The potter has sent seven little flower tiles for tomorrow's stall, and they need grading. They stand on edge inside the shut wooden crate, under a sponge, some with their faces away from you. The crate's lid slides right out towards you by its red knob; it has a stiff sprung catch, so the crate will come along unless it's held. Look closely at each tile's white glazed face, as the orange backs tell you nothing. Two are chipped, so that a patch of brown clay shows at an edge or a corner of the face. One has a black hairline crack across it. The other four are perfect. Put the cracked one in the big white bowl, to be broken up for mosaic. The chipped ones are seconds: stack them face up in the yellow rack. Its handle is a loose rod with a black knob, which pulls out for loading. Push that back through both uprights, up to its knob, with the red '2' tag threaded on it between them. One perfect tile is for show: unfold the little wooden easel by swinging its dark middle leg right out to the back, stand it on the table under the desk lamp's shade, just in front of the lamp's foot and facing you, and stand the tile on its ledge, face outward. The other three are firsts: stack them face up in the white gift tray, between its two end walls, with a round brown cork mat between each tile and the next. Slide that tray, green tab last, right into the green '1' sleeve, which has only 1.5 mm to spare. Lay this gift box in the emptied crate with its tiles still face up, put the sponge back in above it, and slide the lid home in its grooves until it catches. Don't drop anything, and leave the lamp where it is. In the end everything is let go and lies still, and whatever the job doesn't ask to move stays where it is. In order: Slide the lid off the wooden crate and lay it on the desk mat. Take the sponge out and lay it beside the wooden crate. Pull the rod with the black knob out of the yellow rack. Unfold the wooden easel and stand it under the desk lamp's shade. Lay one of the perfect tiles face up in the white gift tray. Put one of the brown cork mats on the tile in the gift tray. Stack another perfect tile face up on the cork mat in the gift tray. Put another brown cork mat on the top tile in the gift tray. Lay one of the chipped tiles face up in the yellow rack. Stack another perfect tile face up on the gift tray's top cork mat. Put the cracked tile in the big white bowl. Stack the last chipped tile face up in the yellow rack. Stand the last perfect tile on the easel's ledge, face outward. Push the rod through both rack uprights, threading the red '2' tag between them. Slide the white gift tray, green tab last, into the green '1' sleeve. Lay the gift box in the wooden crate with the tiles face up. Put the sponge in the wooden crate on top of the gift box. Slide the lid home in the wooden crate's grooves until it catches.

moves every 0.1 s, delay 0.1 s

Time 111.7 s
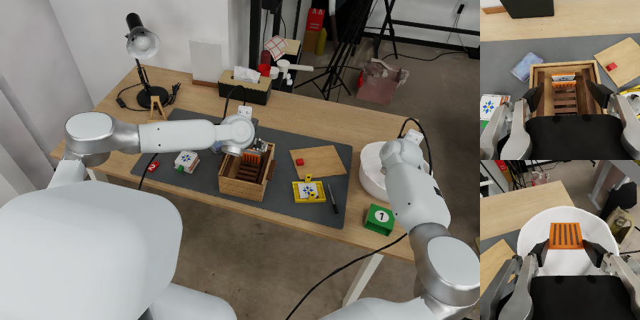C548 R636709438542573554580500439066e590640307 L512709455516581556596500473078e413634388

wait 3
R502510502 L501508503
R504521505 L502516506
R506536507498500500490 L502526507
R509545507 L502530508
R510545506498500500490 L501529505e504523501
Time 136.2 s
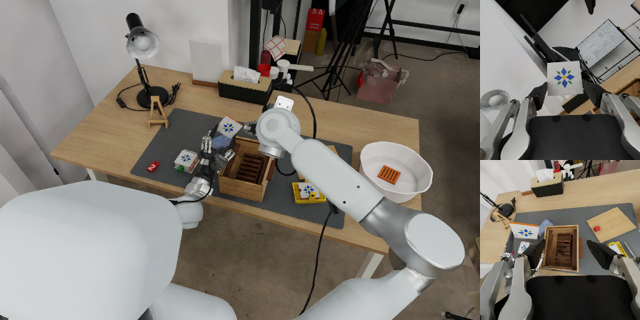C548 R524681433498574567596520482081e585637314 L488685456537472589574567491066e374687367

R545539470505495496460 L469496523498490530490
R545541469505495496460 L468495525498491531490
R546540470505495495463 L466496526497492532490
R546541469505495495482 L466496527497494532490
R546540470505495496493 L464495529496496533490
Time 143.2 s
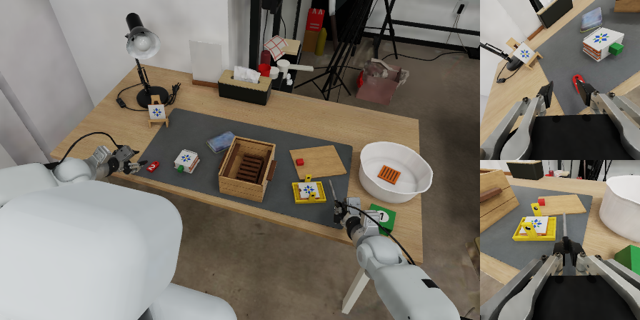C548 R583730410496554584600500505012e597649265 L411726454541556572574526438045e331639339

L501509472491488477500
L500508478493492484500
L501505488496497492500
L501504494
L502502498
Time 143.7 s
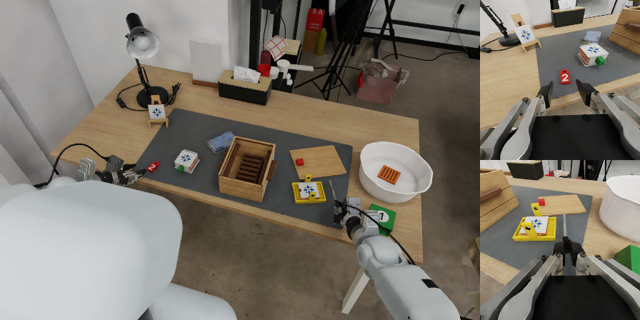C548 R583730410496554584600500505012e597649265 L411728446545552572585501447045e328641331

L501502498
L501502498
L501502498
L501501498
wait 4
L504509505
L508518511
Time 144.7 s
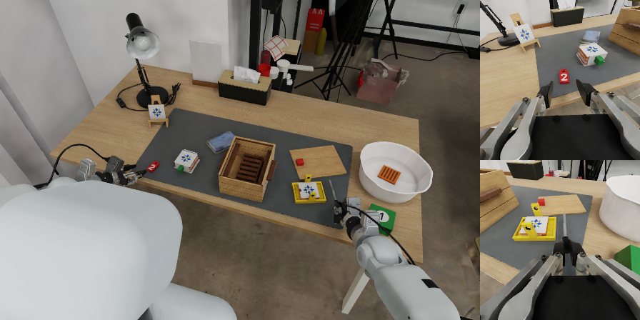C548 R583730410496554584600500505012e597649265 L412729446546552572585500447045e329641334

L511525516
L511526519
L508519516
L504511511
L501504507500499500460
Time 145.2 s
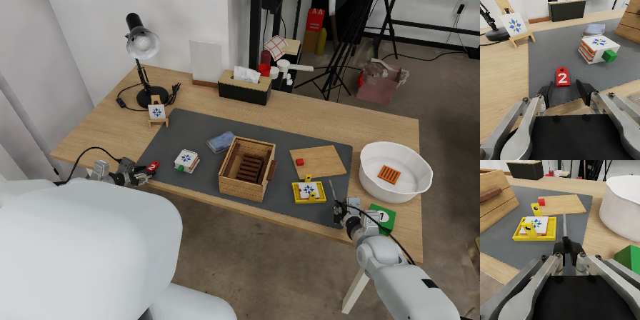C548 R583730410496554584600500505012e597649265 L417738453546552572584500446045e335640346

L500502503500499500460
L500503500499500501467
L500503499499500501476
L500502499499500501476
L500502499500500501476
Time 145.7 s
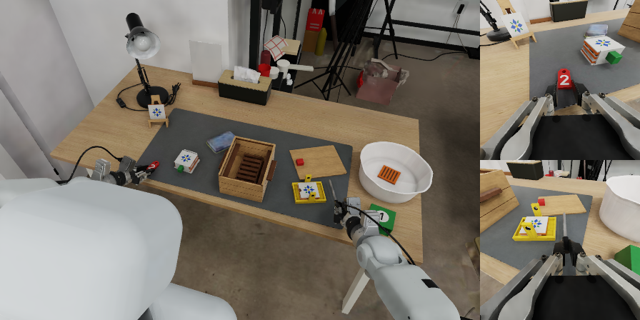C548 R583730410496554584600500505012e597649264 L417738454545552572585500447026e336640348

L500502499
L500502499
L500502499
L500502499
L500502499
L500502499
L500502499
L500502499
R495498487 L500494499
R489497474 L500485499
R479497455 L510470498503507502490
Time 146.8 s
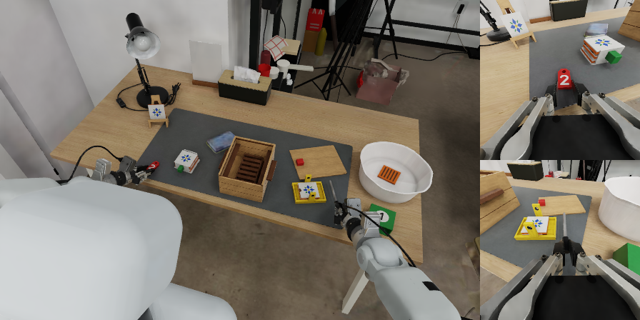C548 R583728405497553585600500504012e596647259 L417737453544554572585500447026e335640347

R471499443 L522456499508515503490
R465500440500499501490 L534449499512523505490
R461500443501499501490 L540450497514528507490
R465502473501499501490 L541450497515530507490
R471503502501499501490 L541451497515530507490e505497509
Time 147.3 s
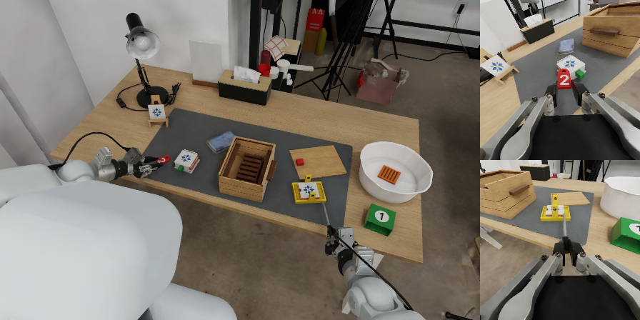C548 R569727381497552585600500503012e593641243 L434719448567550556554520418026e334637345

R483502514 L542451498515530508490e509496515
R493503510 L544452497515529507490
R499503505 L546456496516528507490
R500501502 L547460495517527507490
R501501501 L551467493517524507490
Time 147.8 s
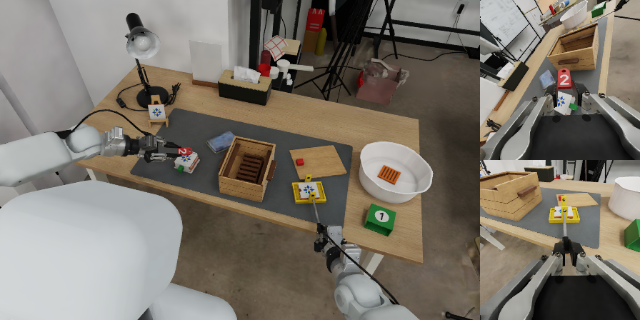C548 R564727386496551586600500504012e594643246 L456700442582550528502546411026e342633355

L554471492517522506490
L559478489518521504490e526499527
L561483489519519504490e527503527
L564491486518517502490
L566492484519516502490
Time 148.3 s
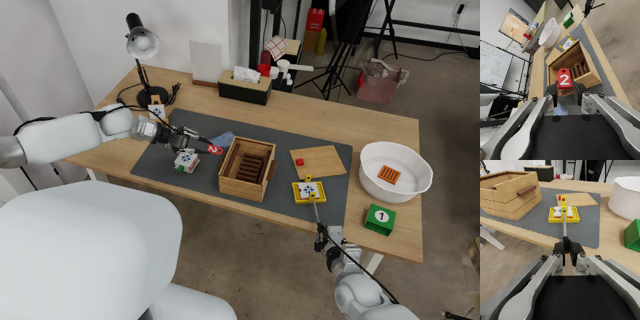C548 R565728386496551586600500504012e594643246 L484693437584552515468569435026e356630369

L564498484519514503490
L565499483518513503490e536504524
L564505483518510504490e537507522
L563508484518507504490
L561514481517503505490
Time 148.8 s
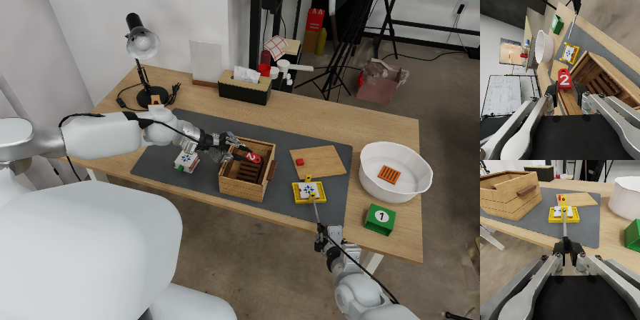C548 R565728386496551586600500504012e594643246 L515696431582554518453582468026e376631380

L560518481517500506490
L558526480517497508490
L558529481517494508490e562515515
L558531479517493507490e569522511
L558531478516493507490
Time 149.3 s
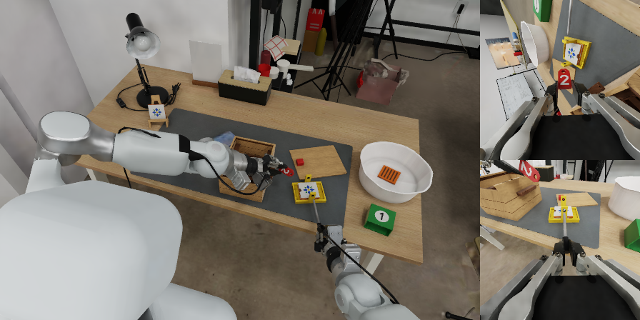C548 R565728386496551586600500504012e594643246 L543710426571555544443582489026e403633387

L546523484513495506490
L533517491509496504490e546518496
L514507501505498501490e519514498
L506501499
L501496503
